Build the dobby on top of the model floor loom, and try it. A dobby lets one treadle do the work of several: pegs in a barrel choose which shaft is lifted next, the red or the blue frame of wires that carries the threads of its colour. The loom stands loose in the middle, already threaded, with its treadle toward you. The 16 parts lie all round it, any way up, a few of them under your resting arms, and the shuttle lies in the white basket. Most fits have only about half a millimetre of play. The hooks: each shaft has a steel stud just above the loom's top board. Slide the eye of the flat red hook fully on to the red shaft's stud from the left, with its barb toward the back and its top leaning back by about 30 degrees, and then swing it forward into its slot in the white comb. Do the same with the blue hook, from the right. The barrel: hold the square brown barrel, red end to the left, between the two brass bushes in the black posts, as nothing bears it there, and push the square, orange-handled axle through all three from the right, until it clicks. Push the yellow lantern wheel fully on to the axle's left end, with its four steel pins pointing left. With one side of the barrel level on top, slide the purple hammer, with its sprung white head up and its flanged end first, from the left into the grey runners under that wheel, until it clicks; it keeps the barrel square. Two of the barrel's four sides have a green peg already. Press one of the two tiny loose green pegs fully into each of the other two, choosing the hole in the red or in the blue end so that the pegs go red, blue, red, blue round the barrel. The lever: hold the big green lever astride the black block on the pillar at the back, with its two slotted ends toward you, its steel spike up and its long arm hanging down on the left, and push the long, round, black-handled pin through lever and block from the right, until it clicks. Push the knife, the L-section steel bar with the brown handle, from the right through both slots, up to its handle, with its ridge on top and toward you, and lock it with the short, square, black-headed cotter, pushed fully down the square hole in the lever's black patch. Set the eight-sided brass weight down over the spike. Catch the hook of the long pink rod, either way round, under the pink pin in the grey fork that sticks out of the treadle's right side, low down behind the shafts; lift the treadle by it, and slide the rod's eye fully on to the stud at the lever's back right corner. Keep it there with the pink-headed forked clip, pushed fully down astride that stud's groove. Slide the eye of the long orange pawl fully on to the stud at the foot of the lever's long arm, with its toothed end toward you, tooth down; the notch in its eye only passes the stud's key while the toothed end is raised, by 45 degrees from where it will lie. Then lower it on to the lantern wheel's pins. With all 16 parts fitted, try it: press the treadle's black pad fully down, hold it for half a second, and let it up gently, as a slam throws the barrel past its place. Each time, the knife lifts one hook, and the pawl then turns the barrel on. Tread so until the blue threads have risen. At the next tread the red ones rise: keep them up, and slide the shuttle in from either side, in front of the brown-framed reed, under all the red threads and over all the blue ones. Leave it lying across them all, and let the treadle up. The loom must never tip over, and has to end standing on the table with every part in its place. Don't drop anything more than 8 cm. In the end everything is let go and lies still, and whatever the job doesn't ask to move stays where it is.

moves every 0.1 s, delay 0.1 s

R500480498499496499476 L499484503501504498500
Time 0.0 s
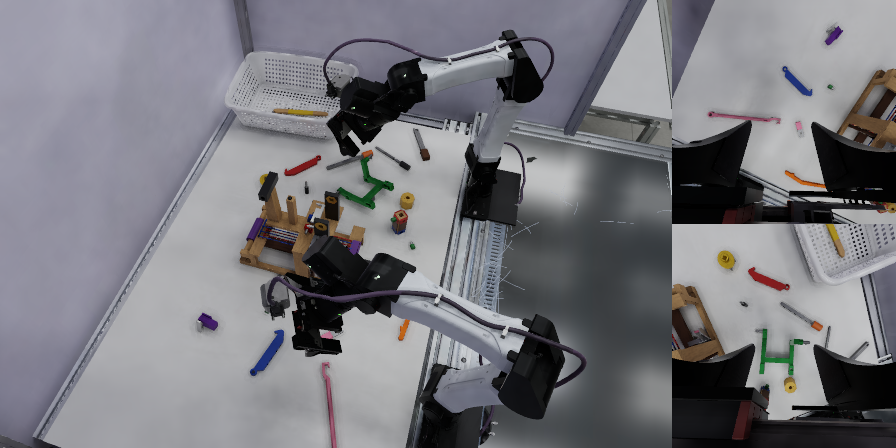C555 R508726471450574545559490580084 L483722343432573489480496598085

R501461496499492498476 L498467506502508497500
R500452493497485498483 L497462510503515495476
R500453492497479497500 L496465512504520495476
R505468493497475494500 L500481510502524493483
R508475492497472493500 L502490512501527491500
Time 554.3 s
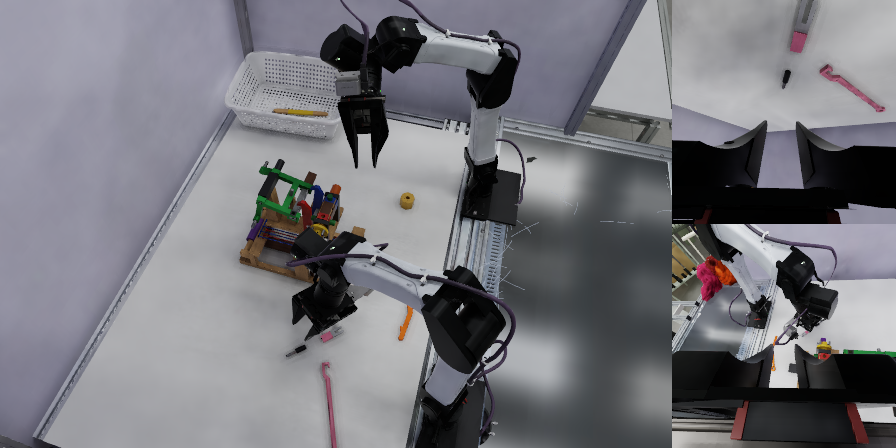C555 R512676405493528404402517512029 L482746353476597491561507421040

L503533501498510492500
L504531501498508492500
L505529500498506492500
L506527499499505493500
L507528498498505493500
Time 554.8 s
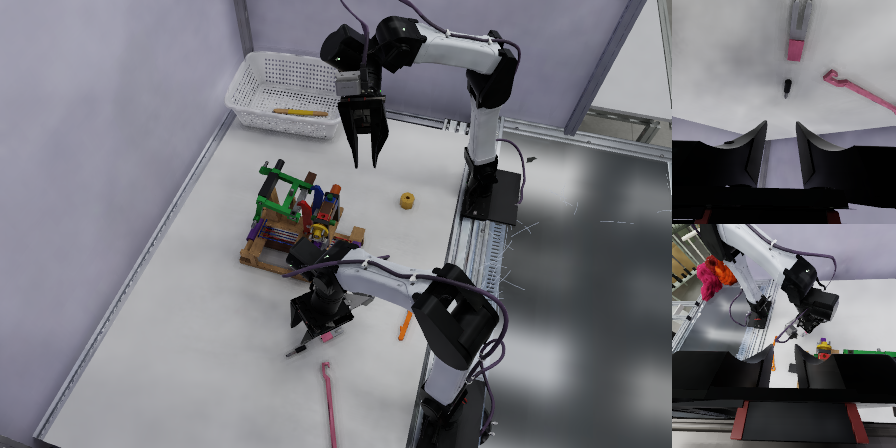C555 R512676405493528404402517512029 L480751354479597492553505415040

L508528498498505492500
L508525498498504493500
L508522499499503493500
L509519498499502494500
L509518498499501494500
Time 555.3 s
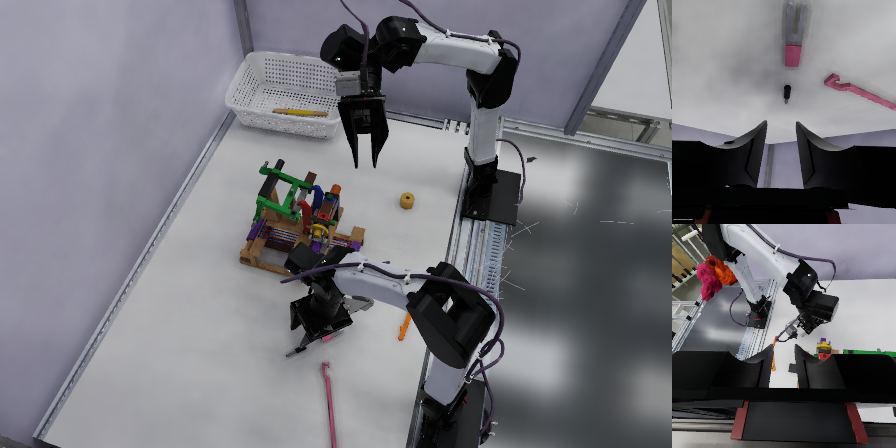C555 R512676405493528404402517512029 L480754354480598492550503413040

L509518498498501494500
L510518498498501494500
L509516498498501494500
L506510499499501496500
L502504500
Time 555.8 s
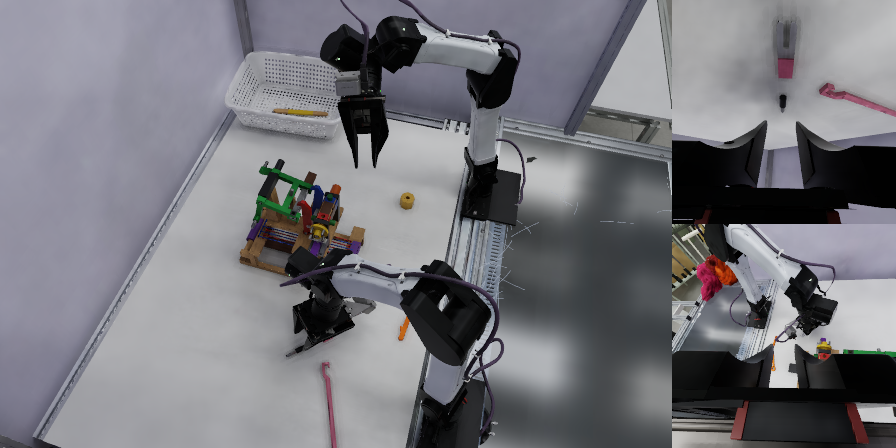C555 R512676405493528404402517512029 L482758353484598491549500413040

L501500500
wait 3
L499504499
L499509499
L498514499
L497516500
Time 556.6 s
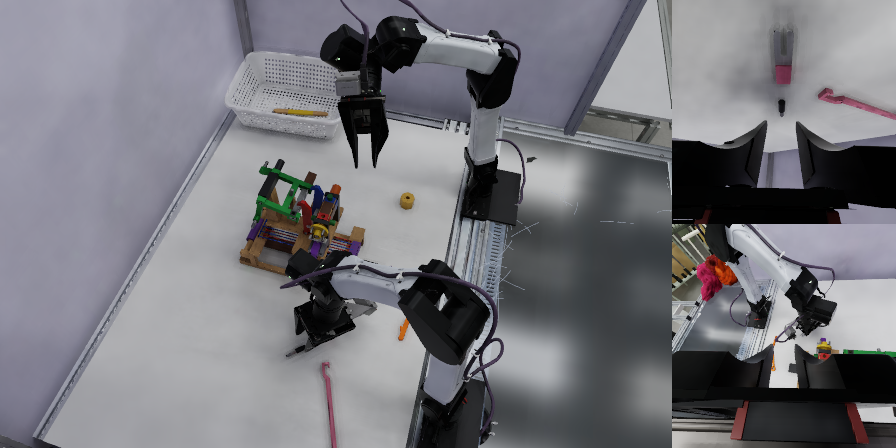C555 R512676405493528404402517512029 L482760353485599491548499412040

L496512501
L495509501
L495508501
L496507500
L497508500
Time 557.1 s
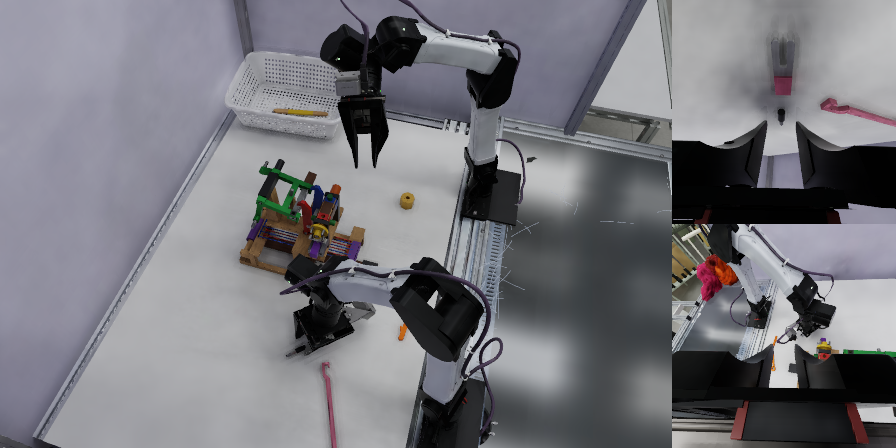C555 R512676405493528404402517512029 L482764353485599491548499413040

L497508500
L497507500
L498507500
L498505500
L498503501
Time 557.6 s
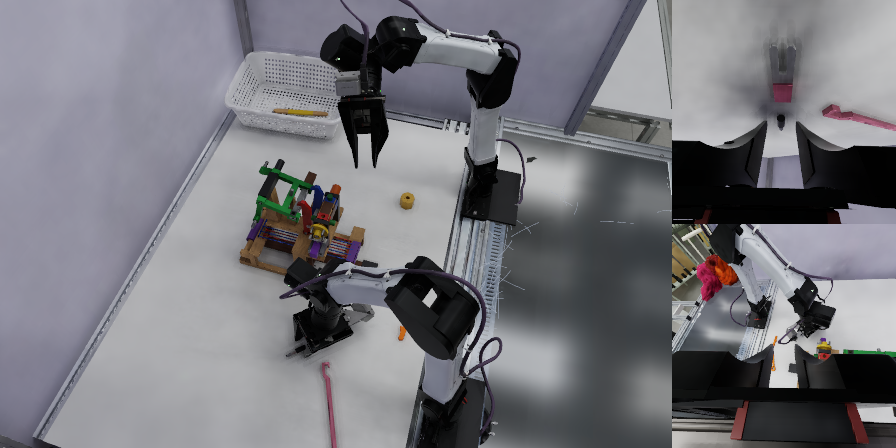C555 R512676405493528404402517512029 L481767352485599491548499413040

L499502500
hold
hold
L499501500500501500460
L499501500500501500460
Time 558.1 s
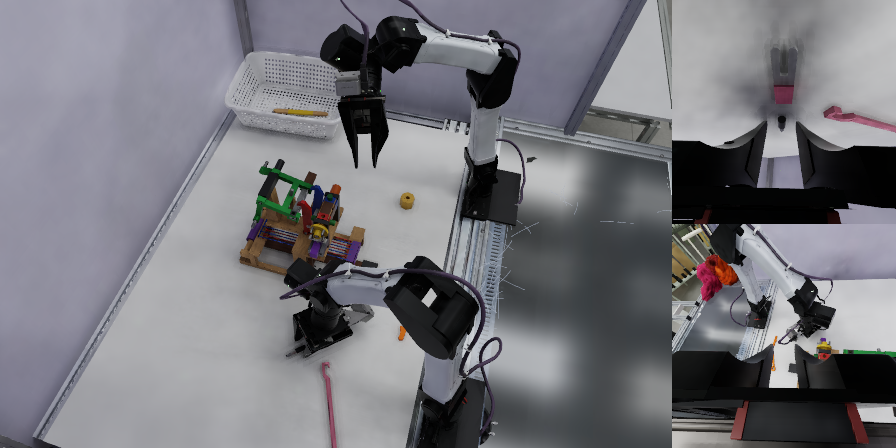C555 R512676405493528404402517512029 L481767353485599492548500412033

L500501500500500500475
L500501500500500500491
L500501500500500500491
L500501500500500500491
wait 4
L501497500
L501494501
L502488501
L502481501
L502473503504498499491
L502465505508496498491
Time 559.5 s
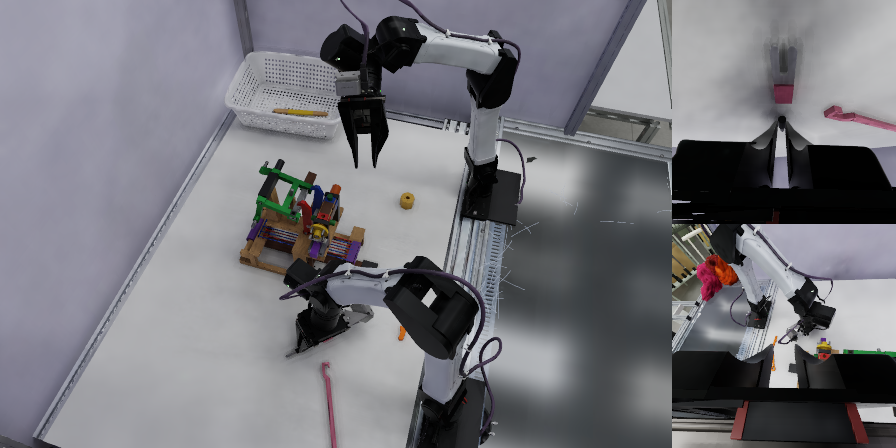C555 R512676405493528404402517512029 L481767352486599491548499412010

L501461510515492497491
L501461512520489497491
L504466513523487495491
L506470514525487494491
L506471517526487494491
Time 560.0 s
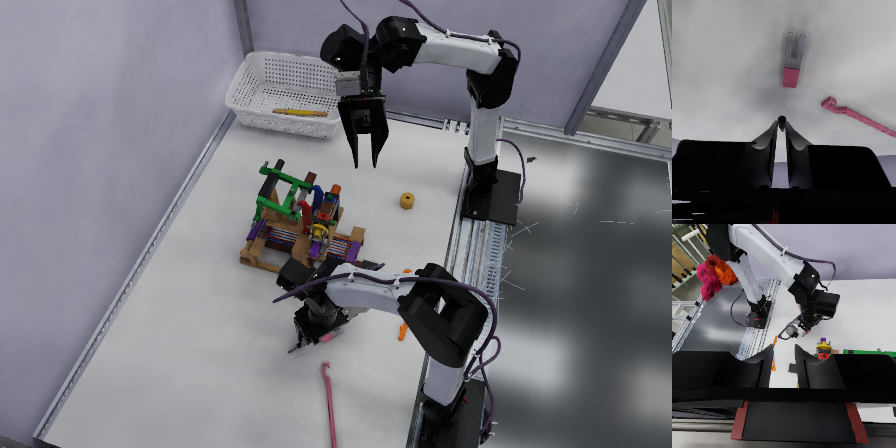C555 R512676405493528404402517512029 L482761354492600506556509417010

L504469519527487495491
L504467521528487496491
L504466522528487496491
L504465522528487496491
L504466522528488496491
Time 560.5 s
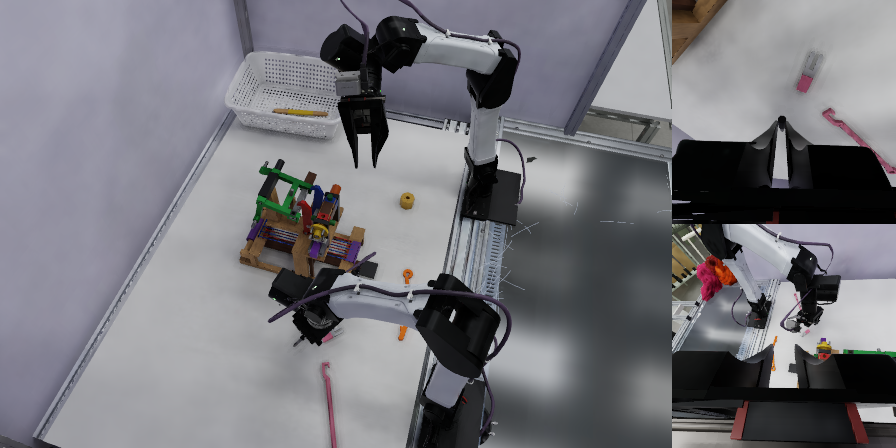C555 R512676405493528404402517512029 L484755357497595531569525432010

L504465522529488495491
L504464522529488495491
L504460523530488496491
L504457524530489496491
L504454524531489496491
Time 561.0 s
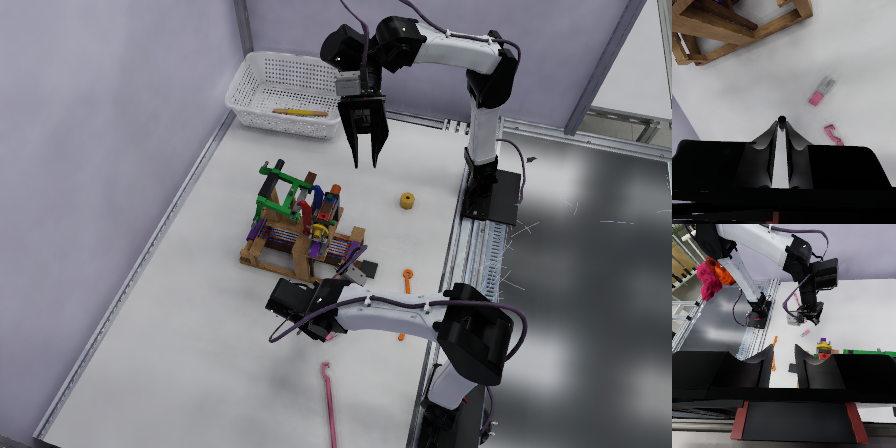C555 R512676405493528404402517512029 L485748361496583556580536452010

L504451524531489496491
L505449524531490496491
L506446524531490495491
L506441526530491495491
L507438528530490494491
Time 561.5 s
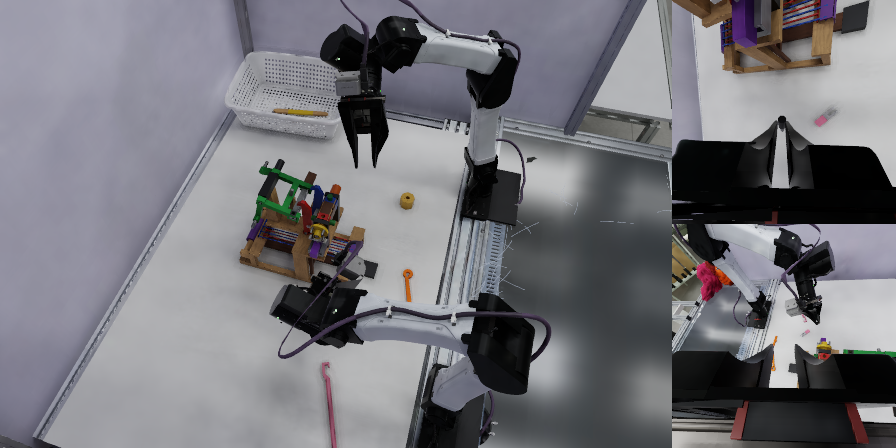C555 R512676405493528404402517512029 L486736367490564577587542476011

L506434533529489494491
L505431538528487494491
L501429544527486495491
L498428548526485495491
L492432546526482496491
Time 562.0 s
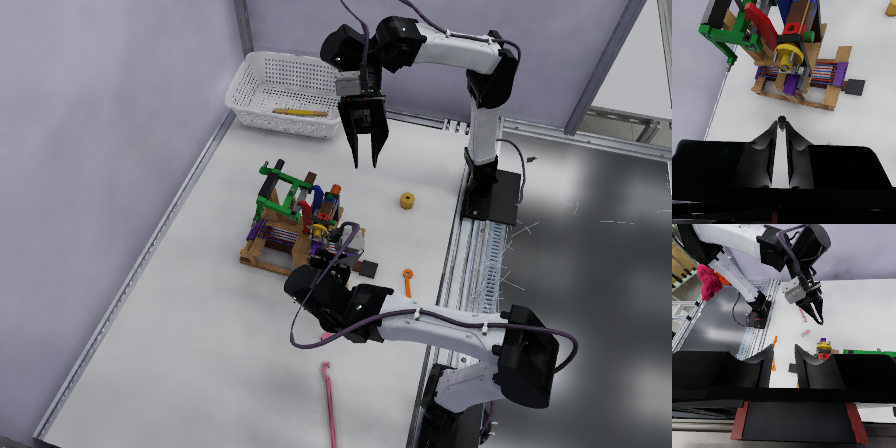C555 R512676405493528404402517512029 L487719378481542589592538501011

L488432543526479497491
L485431542527479498491
L485431540529479499491
L483437539530481499491
L483442536530483499491
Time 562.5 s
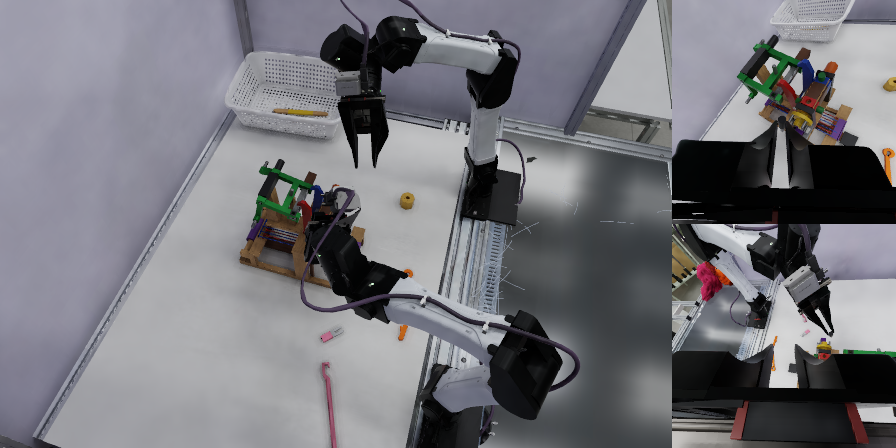C555 R512676405493528404402517512029 L486706394467524591593527526010

L485448527526486501491
L488460517522490503491
L491470510518492504491
L494479507515495504491
L496485507512497504491
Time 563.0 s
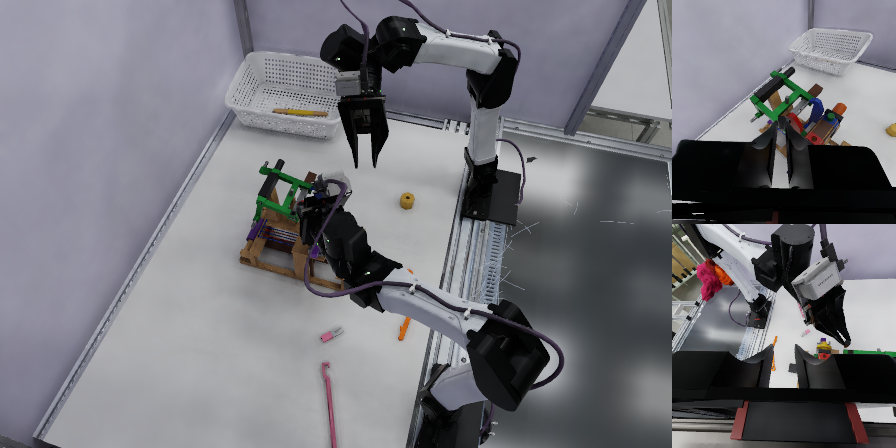C555 R512676405493528404402517512029 L481702402456510589589518542010

L499481507511498504491
L499478506510499505491
L500478506509499505491
L500481506508500505491
L500484505508500504491
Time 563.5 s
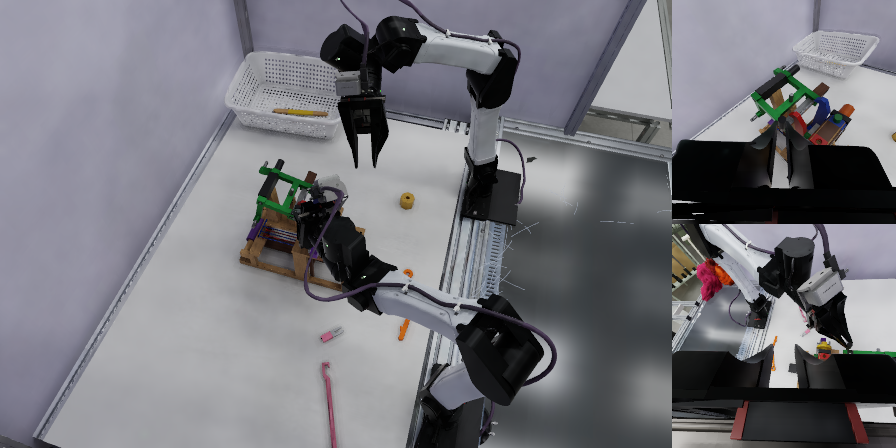C555 R512676405493528404402517512029 L479705403453507588587517545011

L501484505508500504491
L501482504508500504491
L502479504507500504491
L502477504507500504491
L502477504507500504491
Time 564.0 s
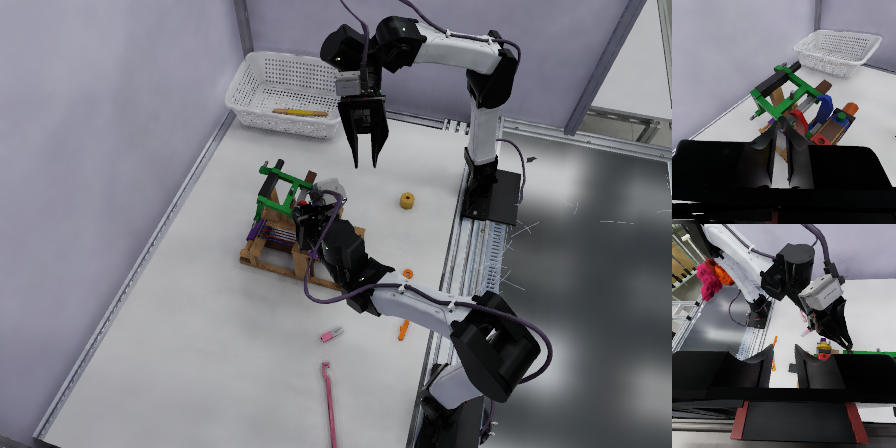C555 R512676405493528404402517512029 L479707403453506588587517546011

L502477504507500504491
L502477504507500504491
L502478504507501504491
L503481504506501503491
L503484503504501502491
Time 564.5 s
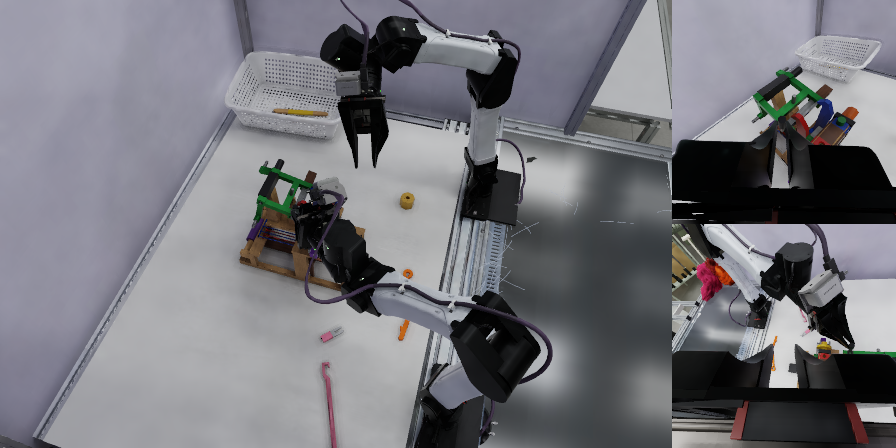C555 R512676405493528404402517512029 L478705403452503587586517547011

L504487503503502502491
L504489503502502502491
L504489503502502502491
L504489503502502502491
L504489503502502502491
L504490503502502502491
L504490502502502502491
L504492502502502501491
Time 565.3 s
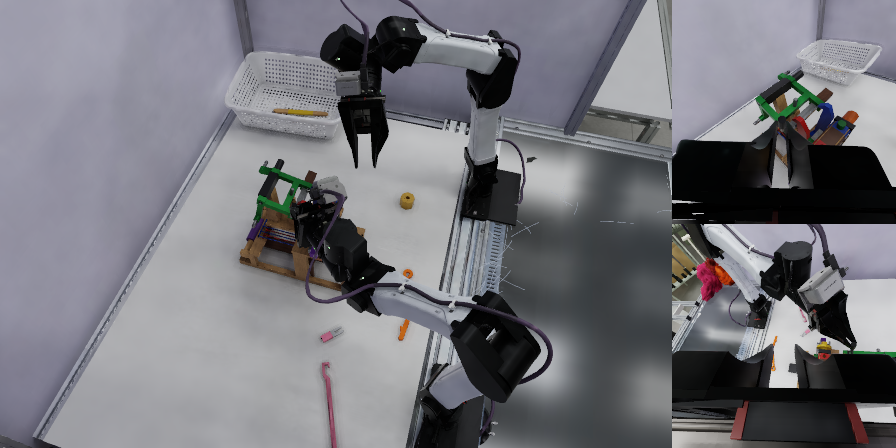C555 R512676405493528404402517512029 L478703403451502587586517548010

L504493502
L503496502
L500503500
L491513492497496498491
L489517491496494497491
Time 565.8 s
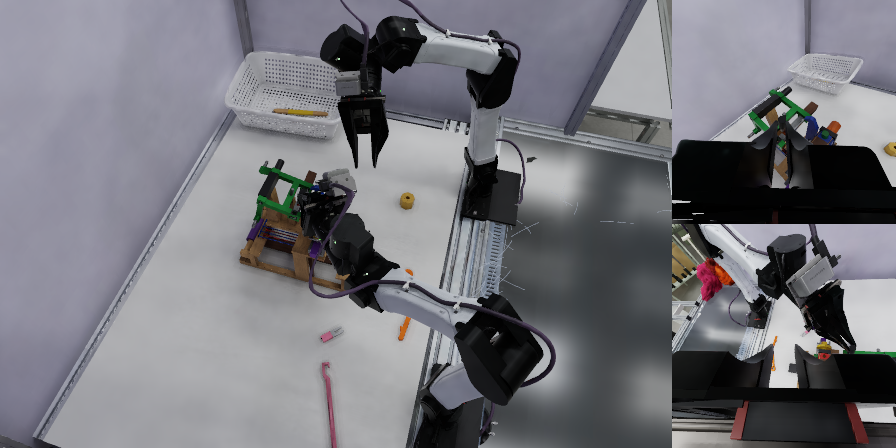C555 R512676405493528404402517512029 L482697406457495590589517543010

L489517492496495497491
L490517493496495497491
L492517494496496497491
L495516496496497497491
L498515498496498498491
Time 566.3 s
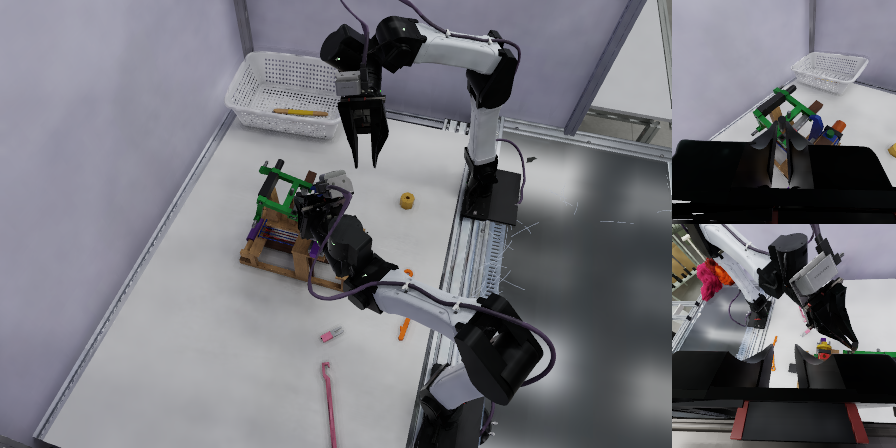C555 R512676405493528404402517512029 L481698405455496589588517545011

L498511499497499498491
L499506500
L499503501
hold
hold
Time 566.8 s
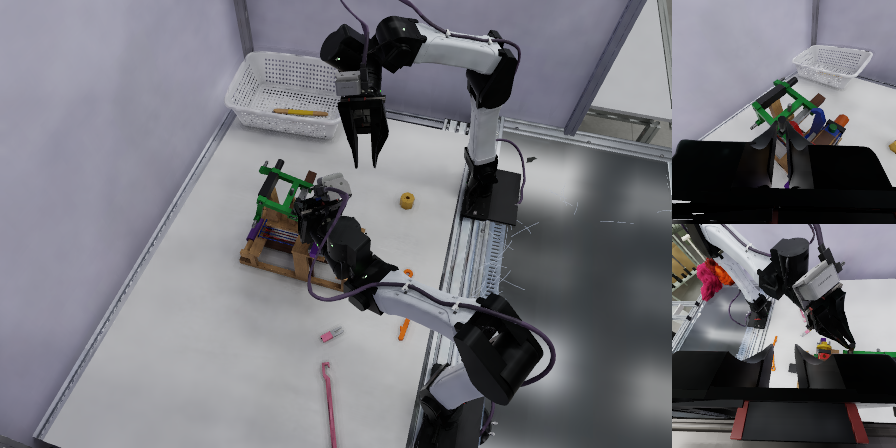C555 R512676405493528404402517512029 L480701404453499588587516546011

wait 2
L500497500
L500497500
L501498501
L502498502
L502499502
L502500502501499501491
L502499502
L502499502
L502499502
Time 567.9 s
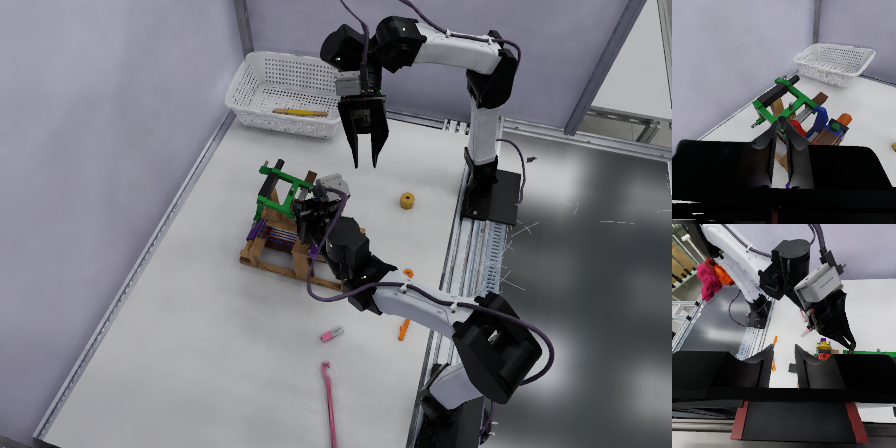C555 R512676405493528404402517512029 L479702404452500588587516547011

L502499502
L502499501
L502500502
L503500502
L502500502
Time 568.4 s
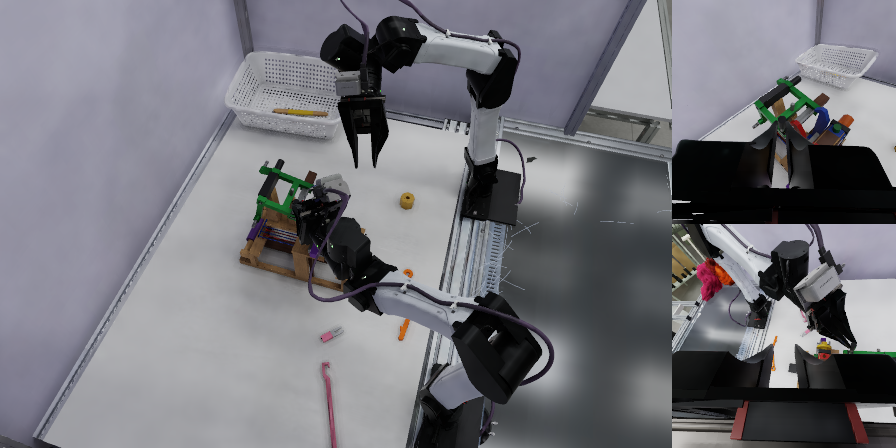C555 R512676405493528404402517512029 L479701404451499587586517548011

L502499501
hold
L500499500
L500500500
hold
L499501500
hold
L499502500
L499503499
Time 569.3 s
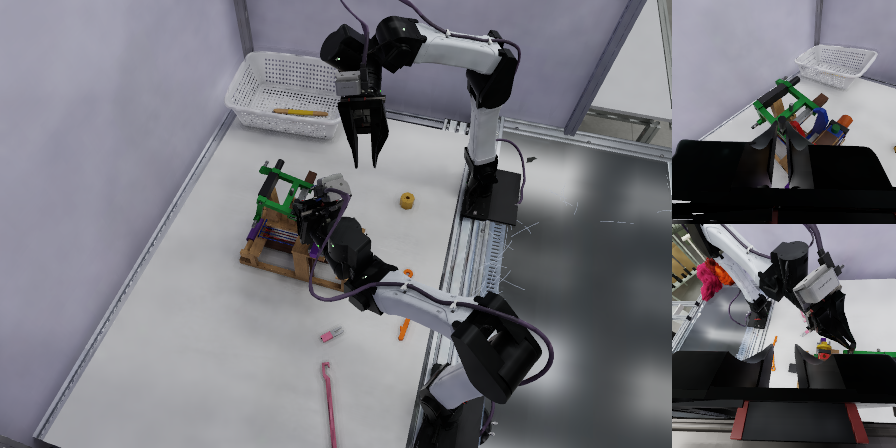C555 R512676405493528404402517512029 L480702404451499587586517548011

L499503499
L499503499
L498502499
L498502499
L498502499
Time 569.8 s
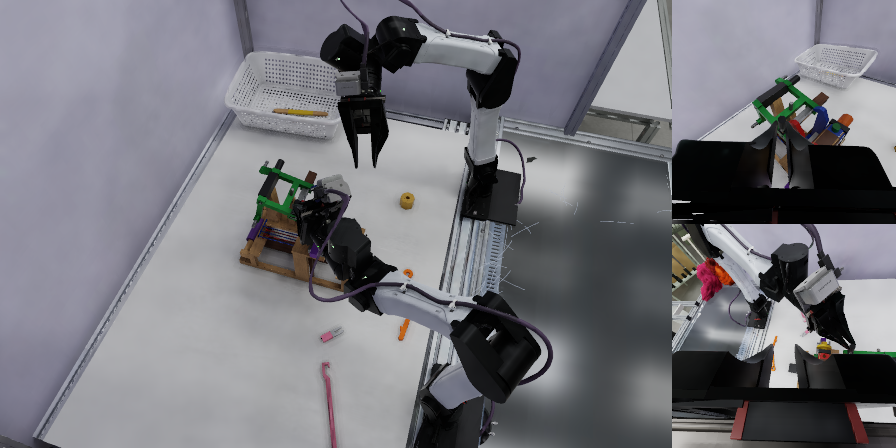C555 R512676405493528404402517512029 L479702404452499587586517548011

L498502499
L499502500
hold
L499502500
L499502500
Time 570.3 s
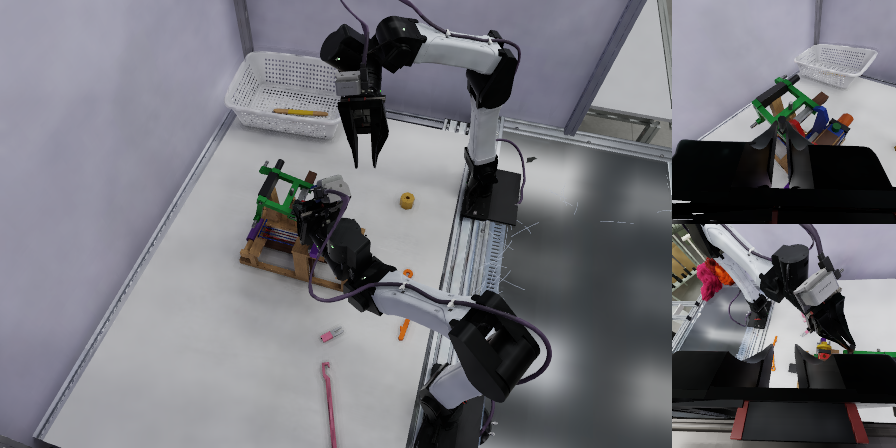C555 R512676405493528404402517512029 L479703404452499588586517548011

L499503500
L499503500
L499503500
L499503500
L499503500
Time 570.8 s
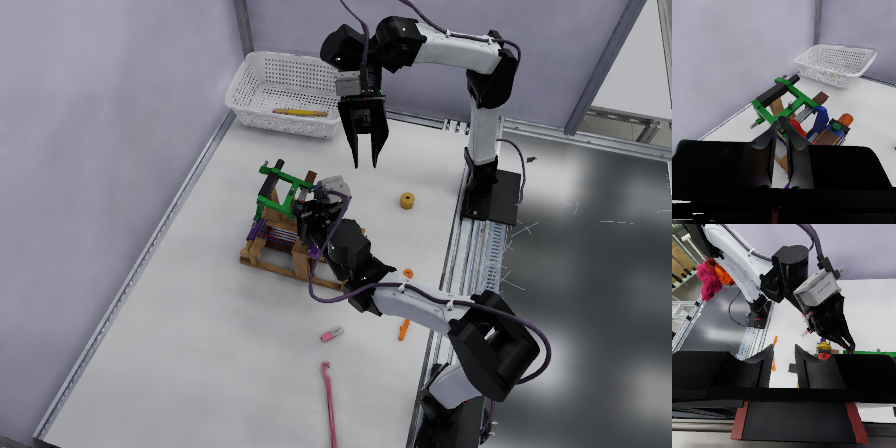C555 R512676405493528404402517512029 L480703405452498588586517548011

L499503500
L499503500
L499503500
L499503500
L499502500
L499503500
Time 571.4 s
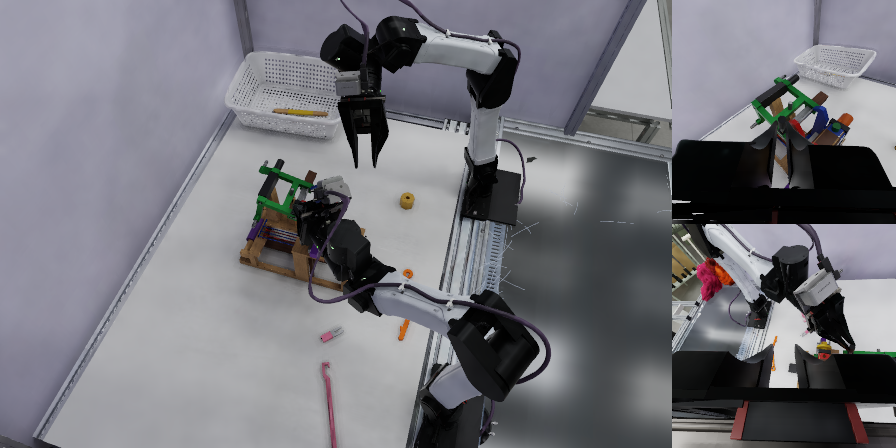C555 R512676405493528404402517512029 L480703405452498588586517547011

L499502500
L499503500
L499503500
L499503500
L499503500
L499503500
L499503500
L499503500
L499503500
L499503500
L499503500
L499503500
L499503500
L499503500
L499503500
L499503500
L499504500
L499504500
L499505500
L499505500
L499506500
L499507500
L499507500
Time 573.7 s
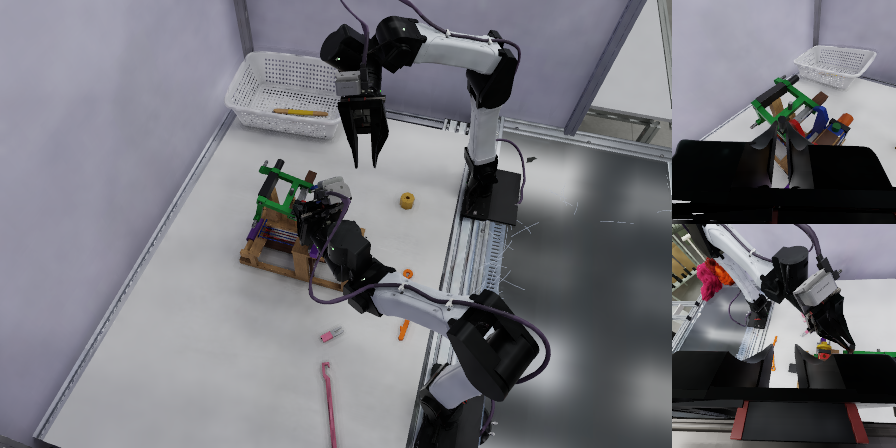C555 R512676405493528404402517512029 L480703405452497588586517547011

L499507501
L498507501
L498507501
L499507501
L499507501
L499507501
L498507500
L499507501
L499505501
L501504501499500498491
L501503501
L501501501
L501500501
L502499501
L502497501
L503496500
L503494500
L503493500
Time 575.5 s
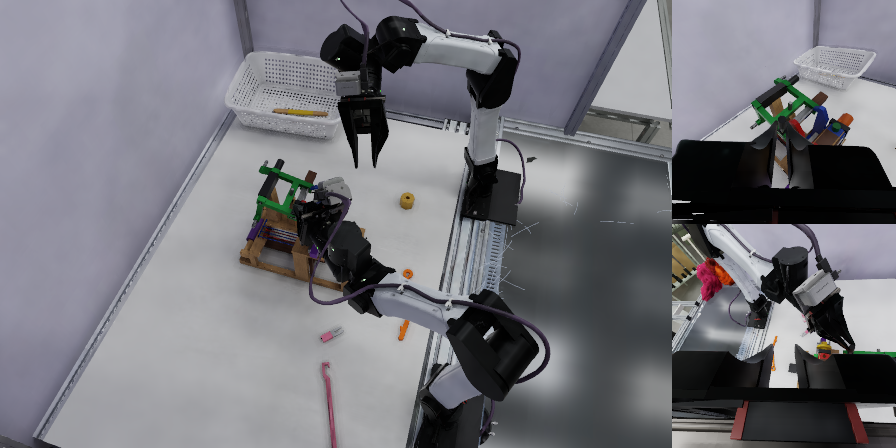C555 R512676405493528404402517512029 L480703404453497588586517547011

L503490500
L504488500
L504487500
L505485499
L504485499
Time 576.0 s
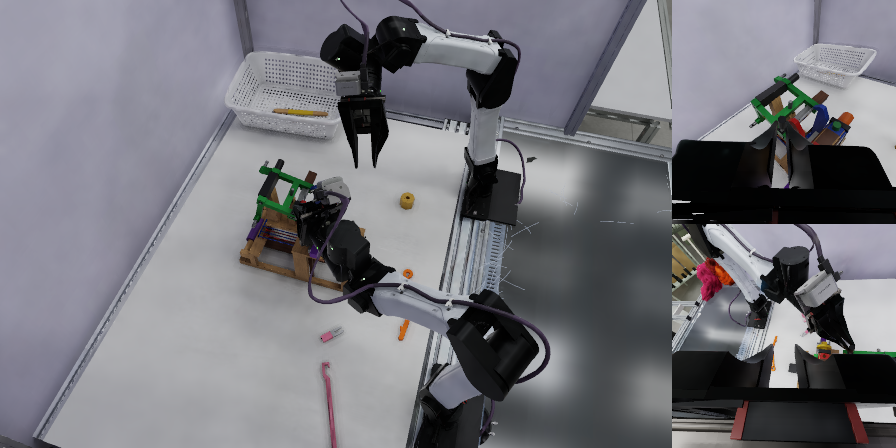C555 R512676405493528404402517512029 L479704405452499588587517547011

L504485499
L504485499
L505485499
L504485498
L504485498
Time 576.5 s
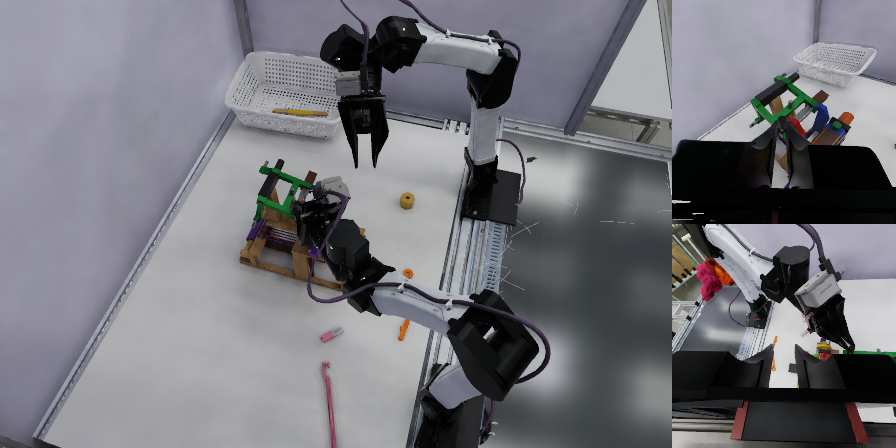C555 R512676405493528404402517512029 L479704405452500588587517547011

L504485498
L504486499
L503489499
L503493500
L502496500
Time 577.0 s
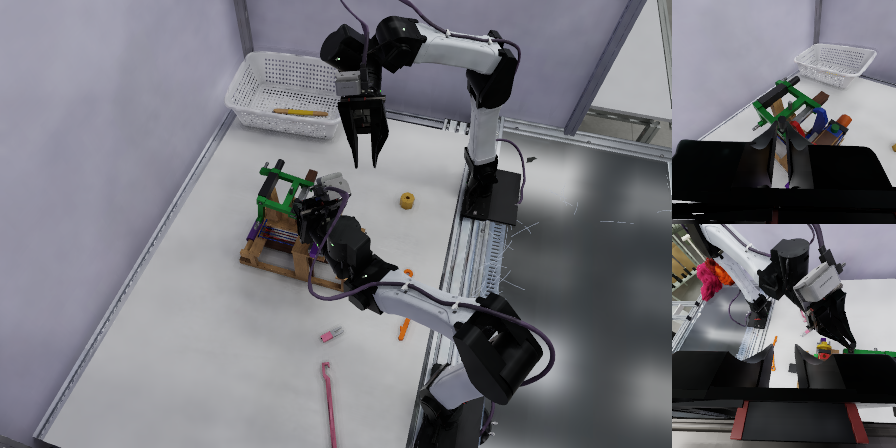C555 R512676405493528404402517512029 L480701404452500588586517547011

L503494500
L503493500
L503491499
L504490499
L504490499
L504491499
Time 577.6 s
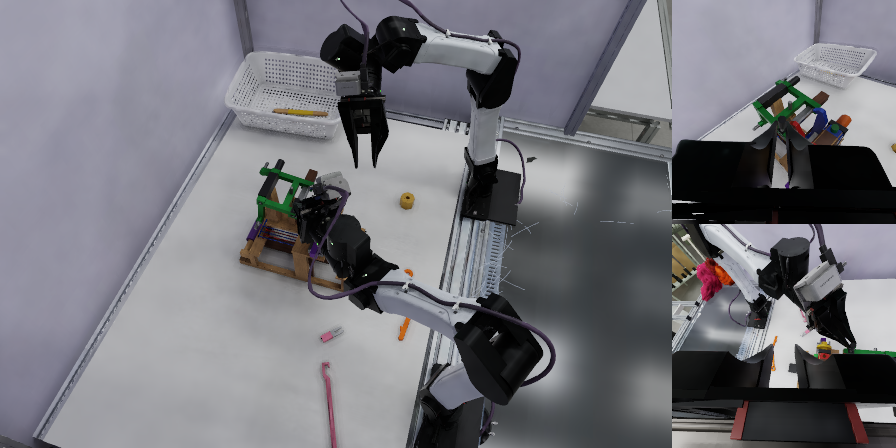C555 R512676405493528404402517512029 L480701404452500588586516548011

L503492500
L503493500
L503493500
L503492500
L503493500
L503492500
L503492500
L503492500
L503492500
L503492500
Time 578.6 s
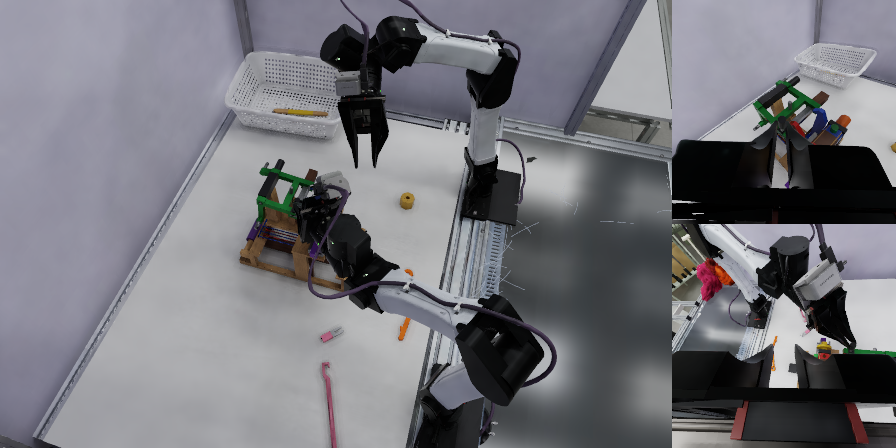C555 R512676405493528404402517512029 L480700404452501588586516548011

L503492500
L502493501502501502491
L500499502
L498502502
L498504502
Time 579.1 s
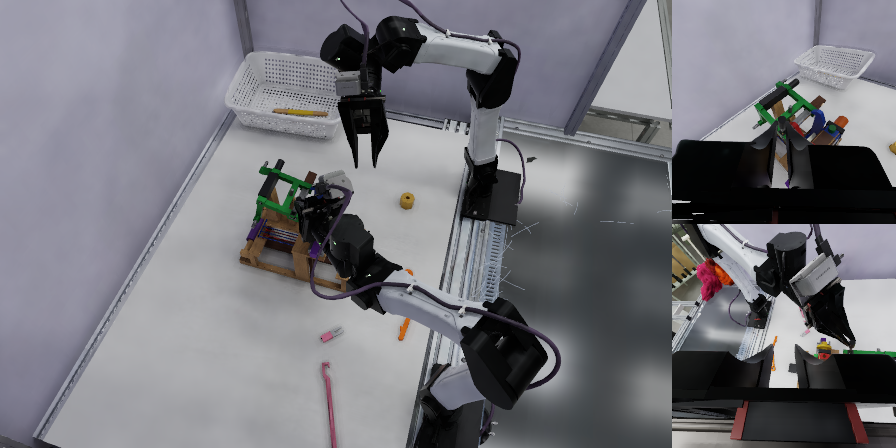C555 R512676405493528404402517512029 L481699403452500588586517548011

L497505502
L497505502
L497506502
L497508502
L497508501
L497509501
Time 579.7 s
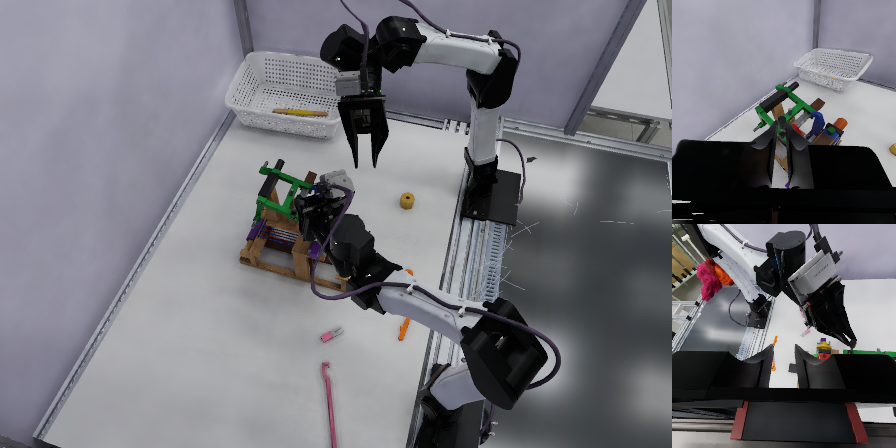C555 R512676405493528404402517512029 L481697404452497588586517547011

L498511501
L499510501
L500508500
L500504499
hold
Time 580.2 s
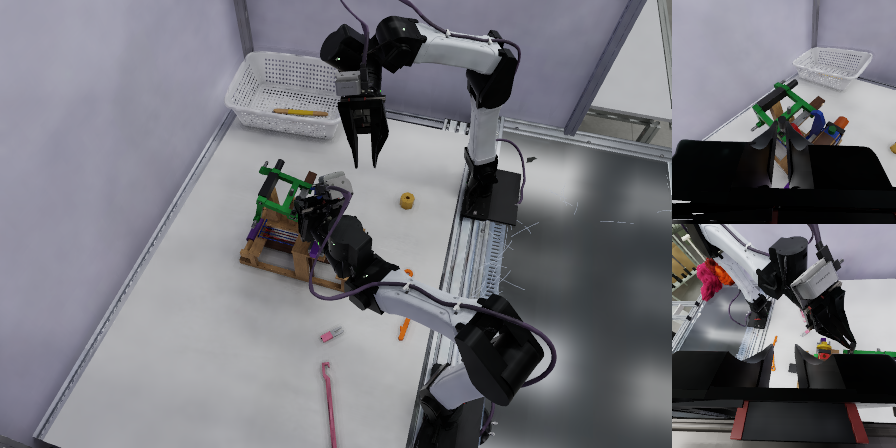C555 R512676405493528404402517512029 L480700404453498588587517546011

hold
hold
hold
L500500500
L501501500499499499491
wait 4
L499501499
L498501498
L497500498
L497500498
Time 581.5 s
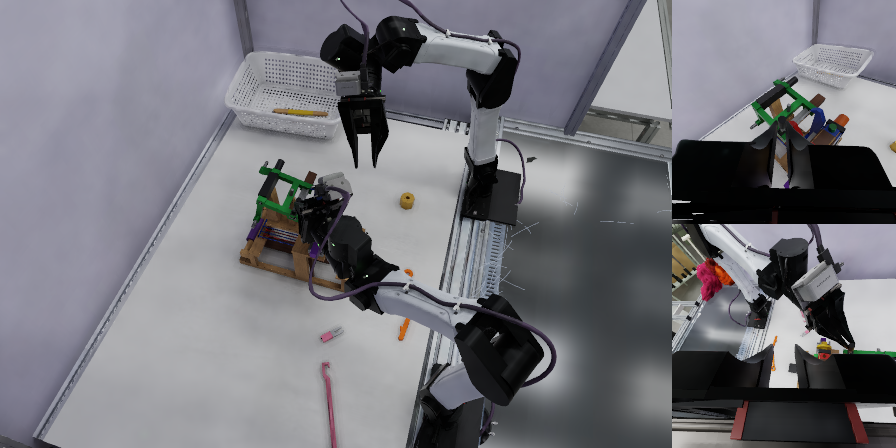C555 R512676405493528404402517512029 L480701404453500588587517546011

L498499499
L498500499499500500491
L498500499
L498499499
L498498499
L498497499
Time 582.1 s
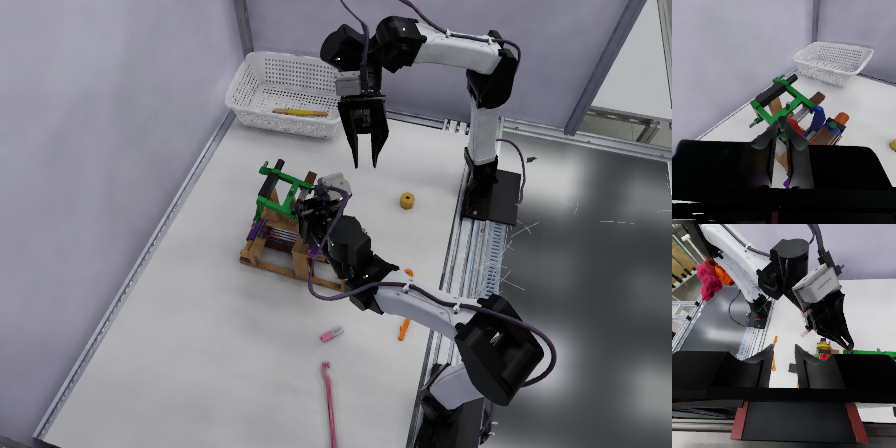C555 R512676405493528404402517512029 L481702404453501588587516546011

L498496499
L498497499
L498497499
L498497500
L499496500
L499496501
L500497501
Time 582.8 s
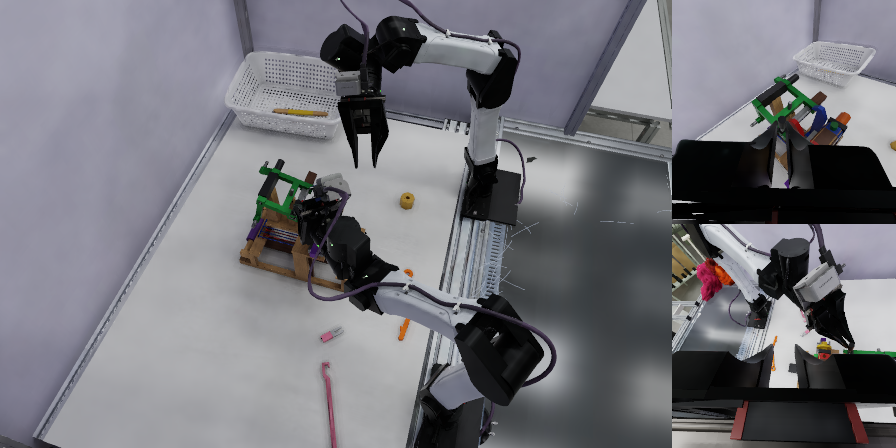C555 R512676405493528404402517512029 L480702404452501588587516547011

L500497501
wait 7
L500501501
hold
hold
L500502500
L500502501
L500503501
L500504501
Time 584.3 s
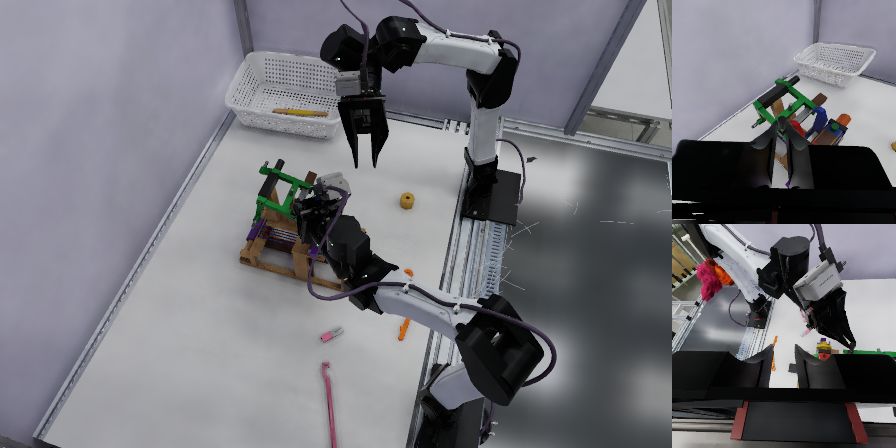C555 R512676405493528404402517512029 L480701404452500588587517547011

L500505500
L500506500
L500506500
L500507500
L500508500
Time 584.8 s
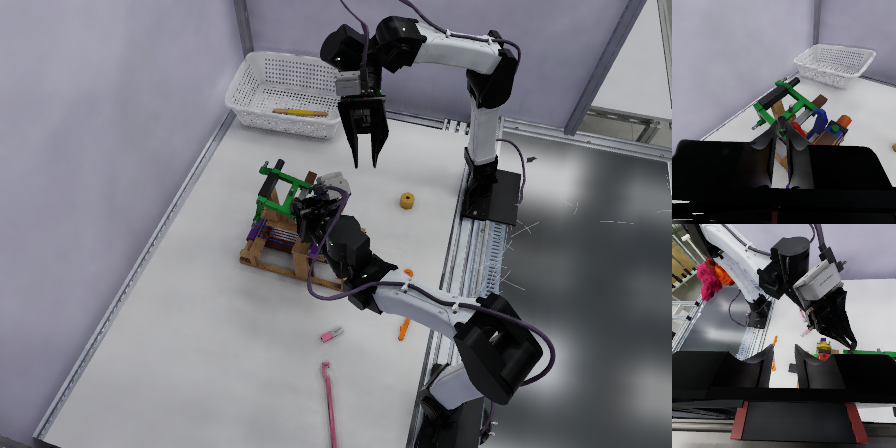C555 R512676405493528404402517512029 L480700404453500588587517547011

L500508499
L500507499
L500507499
L500506499
L500505499
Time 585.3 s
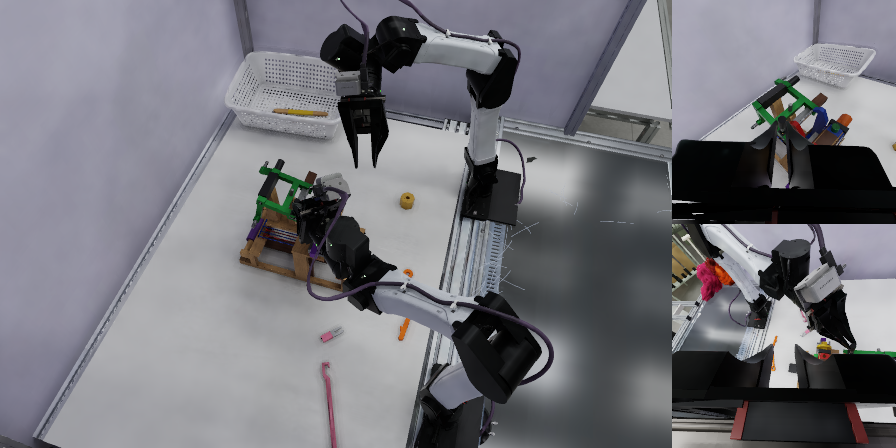C555 R512676405493528404402517512029 L479702404453500588587517547011

L500505499
L499504499
L499504499
L499503499
L499502499
